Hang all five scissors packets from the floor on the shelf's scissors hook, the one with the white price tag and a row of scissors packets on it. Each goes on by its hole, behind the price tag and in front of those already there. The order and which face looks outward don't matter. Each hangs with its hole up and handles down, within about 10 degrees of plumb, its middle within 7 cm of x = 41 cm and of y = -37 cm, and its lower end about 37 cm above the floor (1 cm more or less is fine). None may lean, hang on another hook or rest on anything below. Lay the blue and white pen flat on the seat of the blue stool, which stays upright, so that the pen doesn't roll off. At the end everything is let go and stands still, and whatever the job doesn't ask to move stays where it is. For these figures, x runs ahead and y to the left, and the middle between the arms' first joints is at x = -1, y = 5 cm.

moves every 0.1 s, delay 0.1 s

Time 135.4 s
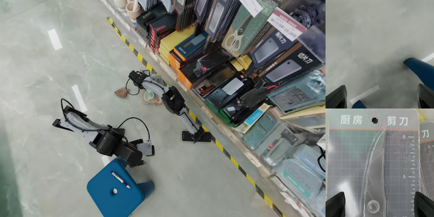C572 R465726374515587547599483500070 L468673244540589480512473404072

R499503501502501503500 L500490501498500497500
R500504500502501503500 L500490501499500497500
R500502501502501503500 L499490500499501497500
R500502500502501503500 L499490500499500497500
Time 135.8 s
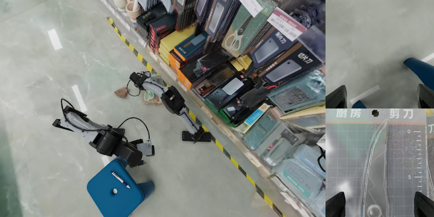C572 R466730374514587548599484499070 L468673244540589480512473404072

R501501500502501502500 L500490500499500497500
R503501499 L500490501499500497500
R504500497 L500490501498500497500
R505500496 L500490501498500497500
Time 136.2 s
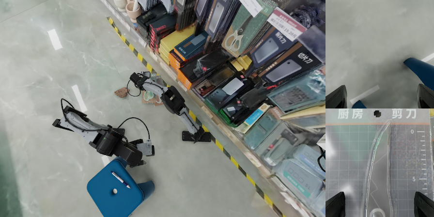C572 R464730375512586550599487498070 L468673244540589480512473404072

R505500496 L499490500499500497500
R505500496 L499490500499500497500
R505500496 L499490500499500497500
R505500496 L500490501498500497500
R505500496 L500490500498500497500
R505500496 L500490500498500497500
R505500496 L499490500499501497500
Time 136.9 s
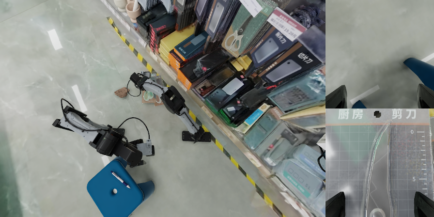C572 R464730375512586550599488498070 L468673244540589480512473404072

R504499497 L500490500499500497500
R504499497 L500490501499500497500
R504499497 L500490501499500497500
R504499497 L500490501499500497500
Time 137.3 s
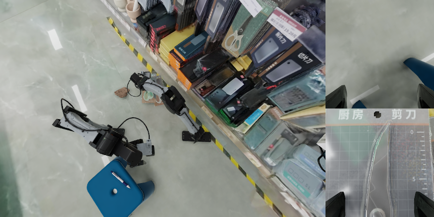C572 R464730375511586550599488498070 L468673244540589480512473404072

R504499497 L499490500498500497500
R504499497 L500490500498500497500
R504499497 L500491501499500497500
R503499497 L500490500499500497500
R503500498 L500490500499500497500
R503500498 L500490501499500497500
R503499498 L500490501498500497500
R503499498 L500491501498500497500
R503499498 L499490500498501497500
R503500498 L499491500499501497500
R503499498 L499490500499500497500
R502500498 L499490500499500497500
R502500498 L500490501499500497500
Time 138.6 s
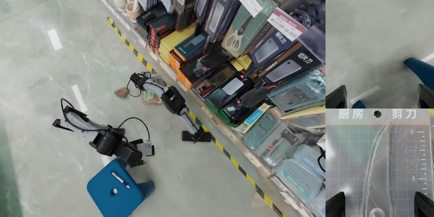C572 R465730375512586550599488498070 L468673244540589480512473404072

R502499499 L500490501498500497500
R502500499 L500490500498500497500
R502500499 L499491500499500497500
R502499499 L499491500499501497500
R502499499 L500490501499500497500
R502500499 L500490501499500497500
R502499499 L500490501499500497500
R502499499 L500491500498500497500
R502499499500500499460 L500490500498500497500
R502499499500500499460 L499490500499500497500
R501500499500500500460 L499491500499500497500
R500500500500499500460 L500490501499500497500
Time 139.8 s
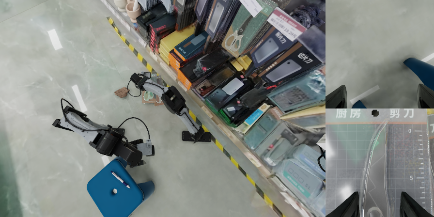C572 R465730375513586550599487497042 L468673244540589480512473404072

R499500500500499500460 L500490501498500497500
R499500501500499500460 L500490501498500497500
R499490500 L499490500499500497500
R499480499 L499491500499501497500
R502459495503499500490 L499491500499501497500
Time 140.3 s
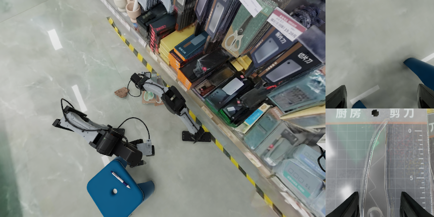C572 R466730374513586550599487497042 L468673244540589480512473404072

R505438491506498500490 L500490501499500497500
R506419491514498502490 L500490501499500497500
R506406494523497504490 L500490501498500497500
R503436496520497502490 L500490501498500497500
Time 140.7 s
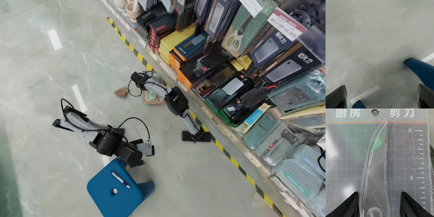C572 R471720370516585550599483497042 L468673244540589480512473404072

R499472501513497499490 L499490500499500497500
R494494507508498498490 L499490500499500497500
R491499511507499499490 L499490500499500497500
R488494513508499501490 L500490501498500497500
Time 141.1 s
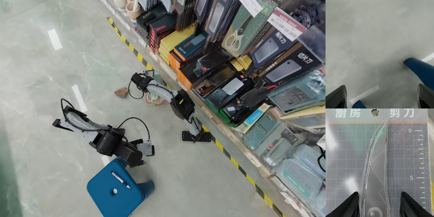C572 R474711366517581555598481498042 L468673244540589480512473404072

R488494513508498501490 L500490501498500497500
R487494512507498501490 L500490500498500497500
R487494512507498502490 L499490500499501497500
R487494512507499502490 L499490500499501497500
R487494512507499502490 L499490500499500497500
R487494512507498502490 L500490500499500497500
R487494512507498502490 L500490501499500497500
R487494512507498502490 L500490501499500497500
R487494512507499502490 L500490501498500497500
R487494512507499502490 L500490500498500497500
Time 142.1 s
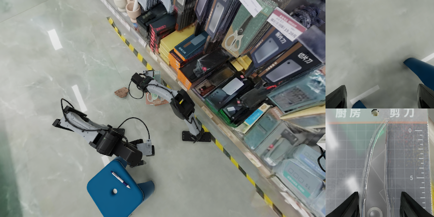C572 R475711366517581556598481498042 L468673244540589480512473404072

R487495511507499502490 L499490500498500497500
R487495511506499502490 L499490500499501497500
R486495511506499502490 L500490500499500497500
R486495511506498502490 L500490500499500497500
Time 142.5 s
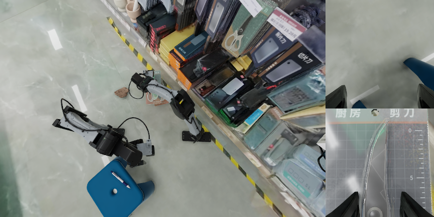C572 R475710367518581557598480497042 L468673244540589480512473404073

R486495511506498503490 L500490501499500497500
R486494510506498503490 L500490501499500497500
R487494510506499503490 L500490501498500497500
R487495510506499503490 L500490500498500497500
R487495510506499503490 L499490500499500497500
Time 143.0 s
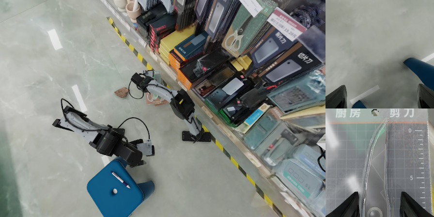C572 R475710367518580557598480498042 L468673244540589480512473404073

R486476495508497504490 L499490500499501497500
R485457481510496505490 L500490501499500497500
R488439466511494507490 L500490501499500497500
R492421459513494510490 L500490500498500497500
R498431474512498510490 L500490500498500497500
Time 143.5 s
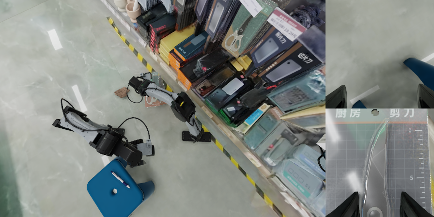C572 R472705359514579560598480504042 L468673244540589480512473404073

R506437475512499509490 L500490500499500497500
R510445470510499507490 L500490500499500497500
R516443464511498508490 L500490501499500497500
R517434461513496510490 L500490501498500497500
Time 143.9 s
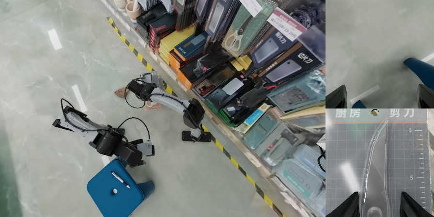C572 R473689348507575565599485507042 L468673244540589480512473404073

R523431472516498512490 L500490501498500497500
R526433482517499511490 L499490500499501497500
R528438495519501510490 L499490500499501497500
R527441501520501508490 L499490500499500497500
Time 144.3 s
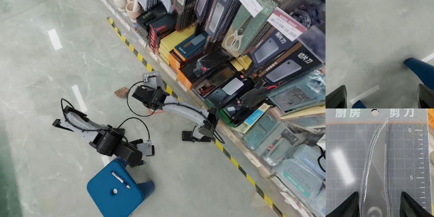C572 R481672338497568573599493511042 L468673244540589480512473404073

R528440510523503507490 L500490501499500497500
R528435518525504507490 L500490501499500497500
R531430526528508507490 L500490501498500497500
R536426532530511506490 L500490500498500497500
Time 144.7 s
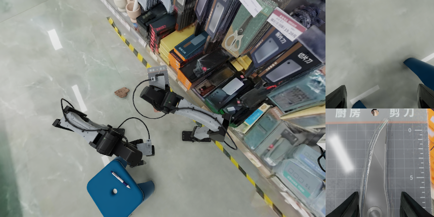C572 R491659338497556583599492509042 L468673244540589480512473404073

R541424531531514505490 L499490500499500497500
R545424527531515504490 L499490500499501497500
R550423520530517504490 L500491501499500497500
R535438512524513505490 L500490501499500497500
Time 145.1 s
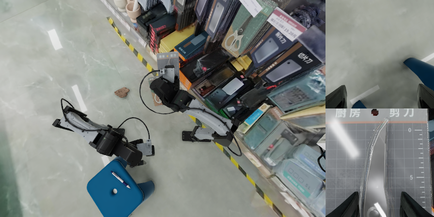C572 R504645347508535593599489496042 L468673244540589480512473404073

R538437508523515505490 L500490500499500497500
R545439503522517504490 L499490500498500497500
R557436500523521504490 L500490501498500497500
R560438494522521505490 L500490501498500497500
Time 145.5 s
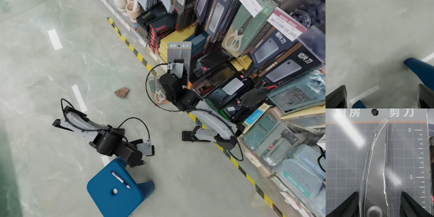C572 R517633351523519595597486480042 L468673244540589480512473404073

R555442489520519506490 L500490500499500497500
R548448486518518506490 L499491500499501497500
R533460489514513506490 L499490500499501497500
R533463491513512505490 L500490501499500497500
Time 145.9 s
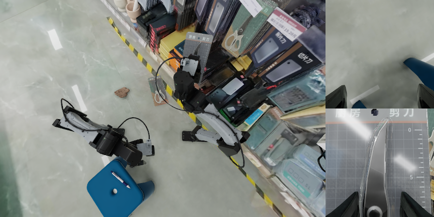C572 R533622349541506591591488460042 L468673244540589480512473404073

R537463492513513505490 L500490501499500497500
R540462491513513505490 L500490501499500497500
R542456496515513505490 L500490501498500497500
R543451502516512504490 L500490500498500497500
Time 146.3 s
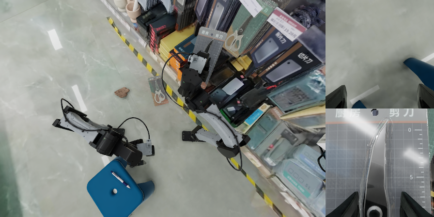C572 R543616348554501584584488447042 L468673244540589480512473404073

R540453510516509502490 L499490500499500497500
R529455514516505501490 L499490500499500497500
R513460513515499501490 L500490500499500497500
R507460512516496500490 L500490501498500497500
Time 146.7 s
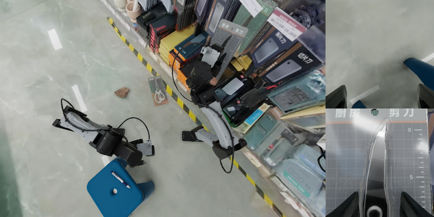C572 R558612351568496573572488432042 L468673244540589480512473404073

R507458510518496500490 L500490501498500497500
R508457507519496501490 L500490500499500497500
R506460507518496500490 L499490500499501497500
R503463506517495500490 L499490500499501497500
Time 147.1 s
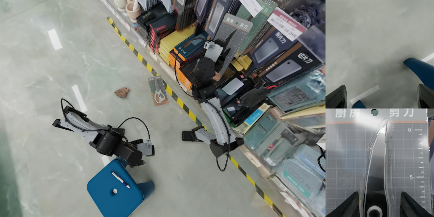C572 R562610355570492571570488429042 L468673244540589480512473404073

R502465505517495500490 L500490501499500497500
R500467504516495500490 L500490501499500497500
R500470504516495499490 L500490501499500497500
R500472505515495498490 L500490500498500497500
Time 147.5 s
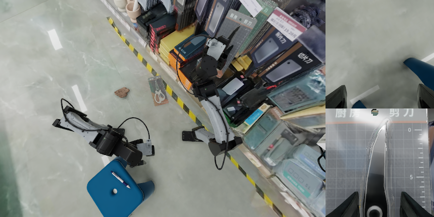C572 R564607357571488570569491428042 L468673244540589480512473404073

R499475504514495499490 L499490500498500497500
R497477505513495499490 L500490500499500497500
R497477505512495499490 L499490500499500497500
R497478504512495499490 L500490501499500497500
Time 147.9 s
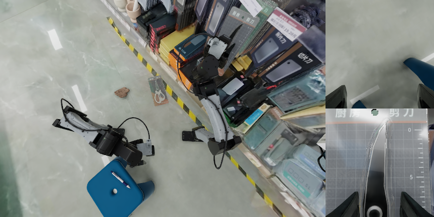C572 R565606358571485569568493427042 L468673244540589480512473404073

R496478502511494499490 L500490501498500497500
R495478501511494499490 L500490501498500497500
R495478501511494499490 L499490500499500497500
R495478501511495499490 L499490500499501497500
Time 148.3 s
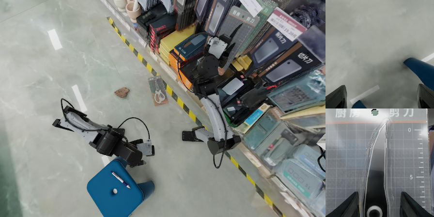C572 R566606358571484568568493427042 L468673244540589480512473404073

R495479501511495499490 L500490500499500497500
R495479500510495499490 L500490501499500497500
R495480501510495500490 L500490501499500497500
R496479501510495500490 L500490501498500497500
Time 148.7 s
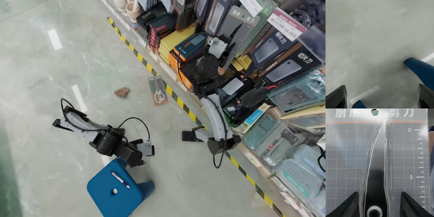C572 R566606358571484568568493427042 L468673244540589480512473404073

R495479501510494500490 L500490500498500497500
R495479500510494500490 L499490500499500497500
R495479500510494500490 L499490500499501497500
R495479500510495500490 L500490501499500497500
R500500500500500500490 L500490501498500497500
L500490501498500497500
L500490500499500497500
R499492499504498501490 L499490500499500497500
R499491499505498501490 L499490500499500497500
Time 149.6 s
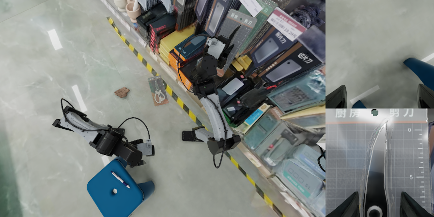C572 R566609359572487568567488427042 L468673244540589480512473404073

R500496499502499500490 L500490501499500497500
R500500500500500500490 L500490501498500497500
L500491500498500497500
R500495499 L499490500498501497500
R499492499504499501490 L499490500499501497500
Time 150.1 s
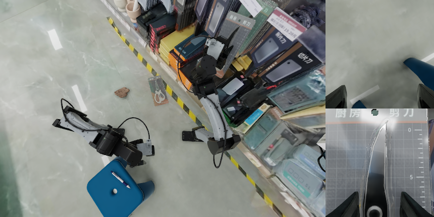C572 R566611359573489568566485426042 L468673244540589480512473404073

R499491499505499501490 L500490500499500497500
R499491499505498501490 L499490500499500497500
R499490499505498501490 L500490501499500497500
R499490499505498501490 L500490501499500497500
R499490499505498501490 L500490501498500497500
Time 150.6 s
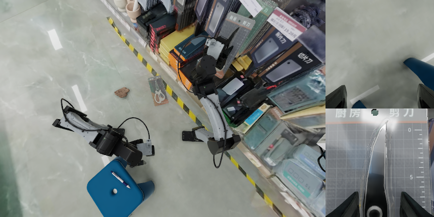C572 R566611359573489567565484426042 L468673244540589480512473404073

R499490499505498501490 L499490500498500497500
R499490499506498501490 L499490500499500497500
R499489499506498501490 L499490500499501497500
R499489499506498501490 L500490501499500497500
R499488498506498501490 L500490501498500497500
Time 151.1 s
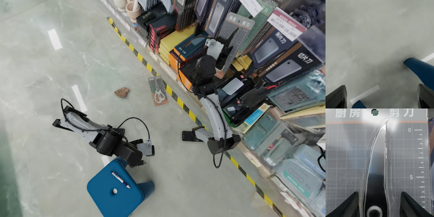C572 R566612359573490567565483426042 L468673244540589480512473404073

R499488499506498501490 L500491501499500497500
R491488493509494505490 L500490500499500497500
R482487487511490509490 L499490500499500497500
R480481482513488510490 L500490501499500497500
R481473478515488510490 L500490501498500497500
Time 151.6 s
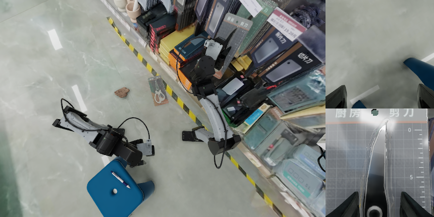C572 R563612359571491570569486429042 L468673244540589480512473404073

R491464480515492508490 L500490501498500497500
R496457484515495506490 L499490500499501497500
R504457492516498503490 L499490500499501497500
R508458498517499501490 L499490500499500497500
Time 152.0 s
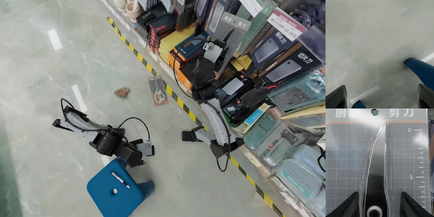C572 R560608355566489574574493433042 L468673244540589480512473404073

R509465504516500499490 L500490501499500497500
R508468506515499498490 L500490501499500497500
R504468505515497497490 L500490501498500497500
R502469502514496498490 L500491500498500497500
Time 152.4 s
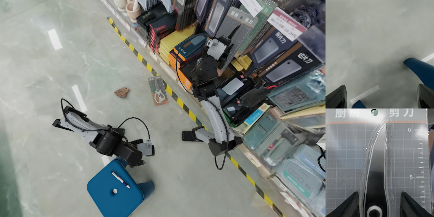C572 R563605357570485570571496429042 L468673244540589480512473404073

R499475501511496498490 L499490500499500497500
R497481501508496498490 L499490500499501497500
R496485502506497498490 L500490501499500497500
R497487502505497499490 L500490501499500497500
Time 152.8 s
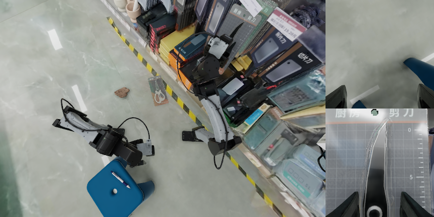C572 R565603357570482569570496428042 L468673244540589480512473404073

R497487502506497499490 L500490501499500497500
R497486501506497499490 L500490500498500497500
R497486501506497499490 L500490500498500497500
R497486501506497499490 L499490500499500497500
R497486501507497500490 L499490500499500497500
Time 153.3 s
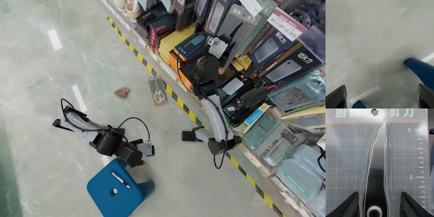C572 R565604357570483569570495428042 L468673244540589480512473404073

R497486501507497500490 L500490501499500497500
R497486501507497500490 L500490501498500497500
R497486500507497500490 L500490501498500497500
R498486499507497500490 L499491500499501497500
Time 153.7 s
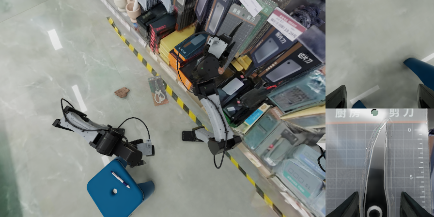C572 R565604358570482569570495428042 L468673244540589480512473404073

R497486499506496500490 L499490500499501497500
R497486499506496500490 L499490500499500497500
R497486500506497500490 L500490501499500497500
R497486500506497500490 L500490501499500497500
R497486500506496500490 L500490501498500497500
R498486499506496500490 L500490500498500497500
R498486499506497500490 L499490500499500497500
R498486499506497500490 L499490500499501497500
R497486499506496500490 L500490501499500497500
R497486499506497500490 L500490501499500497500
R498486499506497500490 L500490500499500497500
R498486499506497500490 L500490500498500497500
R497486499506497500490 L500490501498500497500
R497486499506496500490 L500490501499500497500
R498486499506497500490 L499490500499501497500
R498486499506497500490 L499490500499501497500
R497486499506497500490 L500490501499500497500
R497486499506497500490 L500490501499500497500
R498486499506497500490 L500490501499500497500
R498486499506497500490 L500490500498500497500
R497486499506497500490 L500490500498500497500
R498482500508496500490 L499490500499500497500
R498479500510495500490 L499491500499500497500
R499475501512494500490 L500491500499500497500
R499472501513493500490 L500491501498500497500
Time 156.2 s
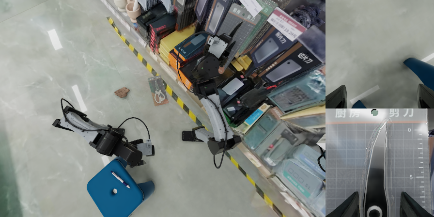C572 R565603358570482569570495429042 L468673244540589480512473404073

R498473500512494500490 L500491500498500497500
R497474498512494500490 L499491500498500497500
R496474497512495501490 L499491500499501497500
R497475495512495501490 L500491501499500497500
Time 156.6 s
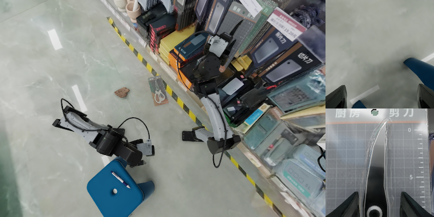C572 R565603360568480570571495430042 L468673244540589480512473404073

R498476495511496501490 L500491501499500497500
R498477495510496501490 L500490500499500497500
R498477495510496501490 L499491500498500497500
R498477495510496501490 L500491500498500497500
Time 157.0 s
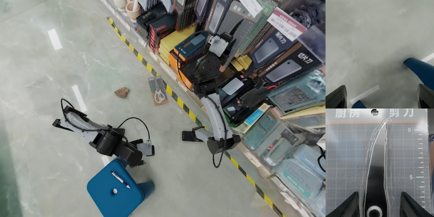C572 R565602360568479570571496430042 L468673244540589480512473404073

R498478495510496501490 L500491501499500497500
R498477495510496501490 L500491500499500497500
R498477495510496501490 L499491500499500497500
R498477495510496501490 L500490501498500497500
R498477495510496501490 L500490500498500497500
R498478495510496501490 L500491500498500497500
R499479495509497501490 L499491500499501497500
R499484496507498501490 L500491500499501497500
R500489498505498501490 L500491500499500497500
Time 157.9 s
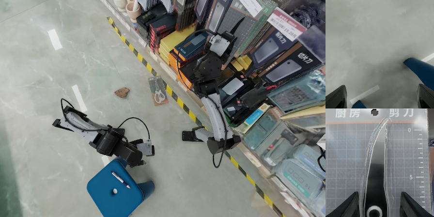C572 R564599359566476571573500432042 L468673244540589480512473404073

R500491498504498501490 L500491500499500497500
R499492498504498501490 L500491501499500497500
R499492498503498501490 L500491501498500497500
R499492498503499501490 L500490500498500497500
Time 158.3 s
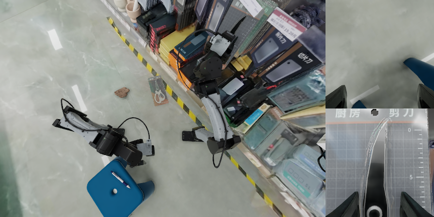C572 R565598359566476571573500432042 L468673244540589480512473404073

R499492498503499501490 L499491500498500497500
R499493499503499501490 L499491500499500497500
R499494499503499501490 L500490500499500497500
R499494499503499501490 L500490500499500497500
R499494499503499501490 L500491501498500497500
R499494499503499501490 L500490500498500497500
R499494499503499501490 L499491500499501497500
R499494498503499501490 L499491500499501497500
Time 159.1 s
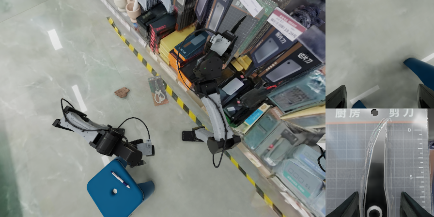C572 R565598359566475571573501432042 L468673244540589480512473404073

R499495498 L500491501499500497500
R500496498 L500490501499500497500
R500498499 L500490500499500497500
R500498499 L500491500498500497500
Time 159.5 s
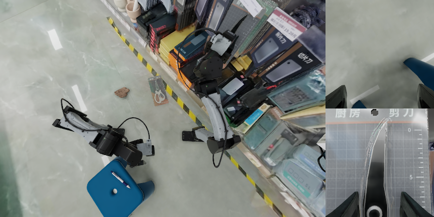C572 R565597359566474570573502432042 L468673244540589480512473404073

R499498499 L500491501498500497500
R499498499 L500491500498500497500
R499498499 L499491500499500497500
R499498499 L499491500499500497500
R499498499 L500491501499500497500
L500491501498500497500
R500498499 L500491500498500497500
R502500501500500500490 L499491500499501497500
R504502503499501499490 L499491500499501497500
R504504505498502499490 L500491500499500497500
R506506507498502499490 L500491501499500497500
R506507508497503499490 L500490501499500497500
R505506506497502499490 L500491501498500497500
